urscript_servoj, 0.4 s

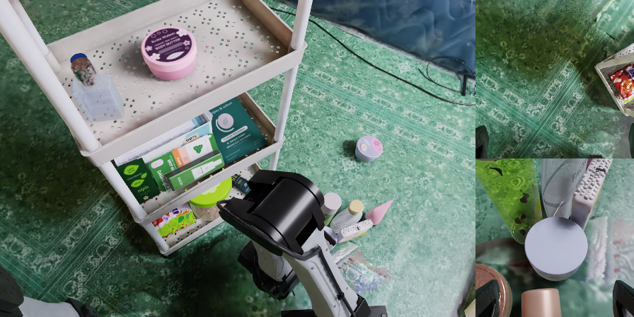R joints 46 127 15 17 53 97, 186 -230 89, 54 -59 -60, -74 -67 -1, 78. L joints 41 90 110 -89 18 36, 269 395 489, 46 -1 -89, 2 -100 2, 98. Camera -35 -34 945, 49 -2 -87, -4 -100 0
servoj([0.8008, 2.2129, 0.2678, 0.2905, 0.9247, 1.6902]) # right
rq_move(53) # right
servoj([0.7148, 1.5717, 1.9162, -1.5543, 0.3131, 0.6357]) # left
rq_move(0) # left

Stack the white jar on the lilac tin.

servoj([0.7104, 2.3037, 0.2245, 0.4810, 0.9561, 1.5305]) # right
rq_move(51) # right
